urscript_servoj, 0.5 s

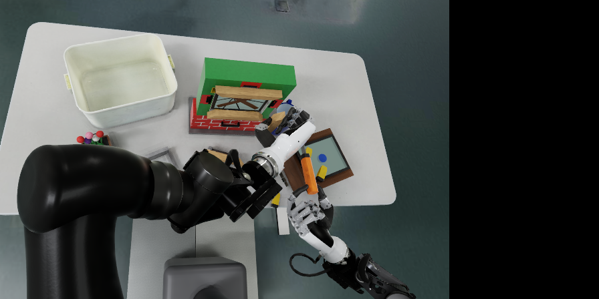R joints -8 -35 45 107 91 10 -44, 301 -124 230, 99 3 14, -1 100 -8, 17, tips -63 125 174, -72 165 192, -67 123 143, -86 121 132, -107 126 124. L joints -104 7 24 -98 135 -19 35, 452 -54 220, 77 8 -63, 10 -99 0, 19, tips 31 116 190, 33 173 200, 40 128 150, 61 130 141, 82 136 135. Camera 195 170 748, 31 -19 -93, 0 -98 20
servoj([-0.1470, -0.6154, 0.7798, 1.8602, 1.5863, 0.1698, -0.7727]) # right
rq_move(205) # right
set_thumb([-0.063, 0.125, 0.174]) # right
set_index([-0.072, 0.165, 0.192]) # right
set_middle([-0.067, 0.123, 0.143]) # right
set_ring([-0.086, 0.121, 0.132]) # right
set_little([-0.107, 0.126, 0.124]) # right
servoj([-1.8109, 0.1216, 0.4259, -1.7142, 2.3613, -0.3399, 0.6103]) # left
rq_move(203) # left
set_thumb([0.031, 0.116, 0.190]) # left
set_index([0.033, 0.173, 0.200]) # left
set_middle([0.040, 0.128, 0.150]) # left
set_ring([0.061, 0.130, 0.141]) # left
set_little([0.082, 0.136, 0.135]) # left

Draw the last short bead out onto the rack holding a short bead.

servoj([-0.1659, -0.6218, 0.7918, 1.8697, 1.5835, 0.1605, -0.7750]) # right
rq_move(255) # right
set_index([-0.072, 0.165, 0.191]) # right
servoj([-1.7024, 0.2422, 0.2758, -1.7702, 2.1734, -0.3053, 0.5693]) # left
rq_move(255) # left
